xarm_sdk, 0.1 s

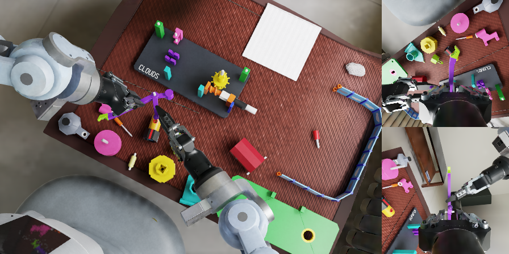R 384 -31 226, 45 87 -20, 22 11 97, 26. L 387 16 217, 21 -38 -90, 54 81 -22, 10. Camera 266 -169 1118, 13 7 -99, 45 -89 0
right.set_servo_cartesian([384.4, -31.4, 225.9, 101.6, -8.2, 151.0])
right.set_gripper_position(218)
left.set_servo_cartesian([386.9, 16.2, 217.3, -166.4, 22.0, 151.8])
left.set_gripper_position(82)

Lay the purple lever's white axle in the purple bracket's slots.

right.set_servo_cartesian([387.7, -25.7, 224.1, 101.7, -8.2, 150.9])
right.set_gripper_position(208)
left.set_servo_cartesian([386.9, 16.1, 217.4, -166.4, 22.0, 151.8])
left.set_gripper_position(0)
